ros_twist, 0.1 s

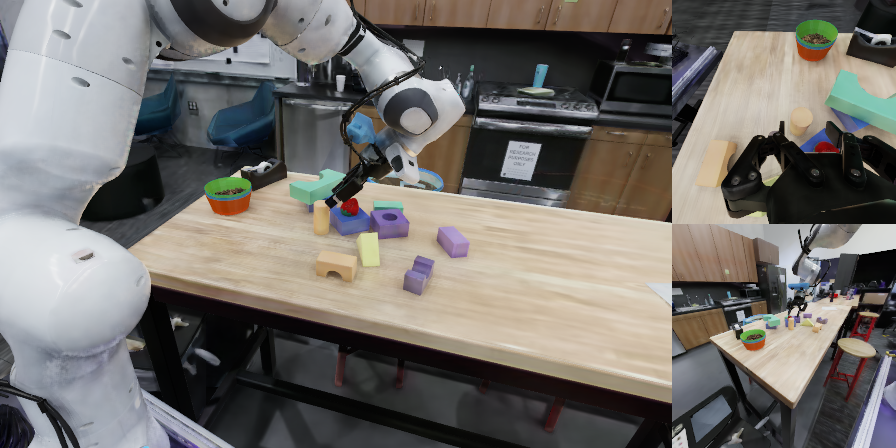R 575 -39 95, -19 67 -72, 97 25 -2, 66. Camera -141 -401 478, 78 38 -49, 45 -89 2

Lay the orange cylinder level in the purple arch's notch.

twist: {linear: {x: -0.008, y: 0.022, z: -0.034}, angular: {x: 0.00, y: 0.00, z: 0.00}}
gripper: {position: 0.066}
